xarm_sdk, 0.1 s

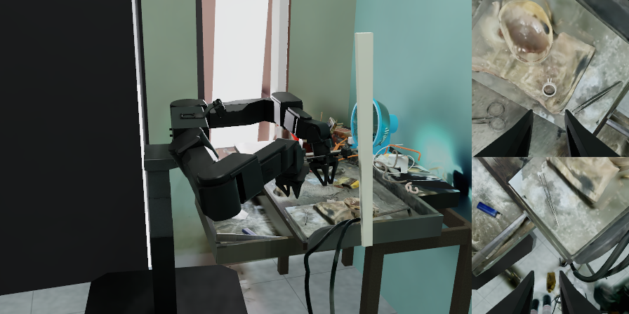R 399 -287 139, 20 28 -94, 81 -58 1, 27. L 556 -128 104, 14 -33 -93, -76 -64 12, 34. Base. Camera 26 -1754 806, 13 93 -34, 99 -14 0
right.set_servo_cartesian([399.1, -287.0, 138.8, 179.6, -20.1, 54.5])
right.set_gripper_position(227)
left.set_servo_cartesian([556.1, -127.7, 103.7, 172.9, -20.1, -47.3])
left.set_gripper_position(292)
base.move(0.0, 0.0, 0.0)

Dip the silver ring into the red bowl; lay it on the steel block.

right.set_servo_cartesian([398.8, -286.9, 138.0, 179.7, -19.9, 54.5])
right.set_gripper_position(237)
left.set_servo_cartesian([556.2, -127.6, 102.8, 172.9, -20.1, -47.3])
left.set_gripper_position(298)
